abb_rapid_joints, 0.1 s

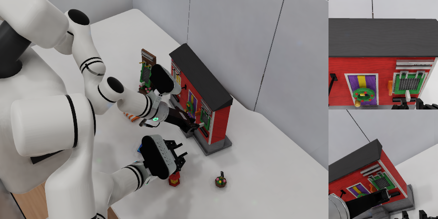R joints -16 93 -155 -115 -67 40 125, 303 -160 161, 86 21 -46, -5 -87 -50, 22. L joints -79 -126 -30 -70 -10 78 80, 405 -95 141, 71 -14 -69, -19 -98 1, 20. Camera -104 -627 989, 41 54 -73, 80 -60 0
T_ROB_R: MoveAbsJ [-16.1,92.8,-154.8,-115.0,-67.1,40.4,125.0], vmax, fine, tool0;
T_ROB_R: g_MoveTo 21.9;
T_ROB_L: MoveAbsJ [-78.8,-125.8,-29.6,-70.4,-10.2,77.6,79.7], vmax, fine, tool0;
T_ROB_L: g_MoveTo 19.8;

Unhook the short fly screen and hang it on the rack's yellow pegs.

T_ROB_R: g_MoveTo 21.8;
T_ROB_L: MoveAbsJ [-79.8,-125.2,-28.4,-70.5,-11.3,77.3,78.8], vmax, fine, tool0;
T_ROB_L: g_MoveTo 20.0;
